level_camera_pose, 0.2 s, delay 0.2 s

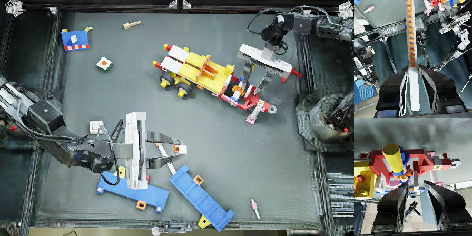R 219 882 428, -25 85 -46, 88 0 -48, 26. L 7 683 188, 85 49 18, -4 -28 96, 16. Camera 993, 0 93 35, 100 0 0
R555721357475585454588500452026 L502671297585549518496472596016

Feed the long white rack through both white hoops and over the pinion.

R555720357475585454588500452000 L502671297585549518496472596000
